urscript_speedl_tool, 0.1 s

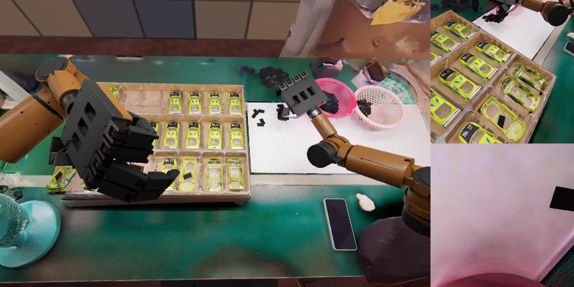R 324 752 550, 6 96 26, -15 26 -95, 63, tips -96 -75 148, -113 -136 153, -89 -155 152, -37 -90 43, -19 -109 34. L -126 419 122, 49 87 2, 85 -47 -24, 67, tips -95 70 152, -115 139 154, -91 159 152, -37 90 43, -19 109 34. Camera 776, 2 91 41, 100 -3 0

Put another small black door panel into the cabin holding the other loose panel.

speedl(in_tool([0.012, 0.059, -0.011, 0.00, 0.00, 0.00]), a=5) # right
rq_move(149) # right
set_thumb([0.000, 0.000, 0.000]) # right
set_index([0.000, 0.000, 0.000]) # right
set_middle([0.000, 0.000, 0.000]) # right
set_ring([0.000, 0.000, 0.000]) # right
set_little([0.000, 0.000, 0.000]) # right
speedl(in_tool([0.000, 0.000, 0.000, 0.00, 0.00, 0.00]), a=5) # left
rq_move(143) # left
set_thumb([0.000, 0.000, 0.000]) # left
set_index([0.000, 0.000, 0.000]) # left
set_middle([0.000, 0.000, 0.000]) # left
set_ring([0.000, 0.000, 0.000]) # left
set_little([0.000, 0.000, 0.000]) # left
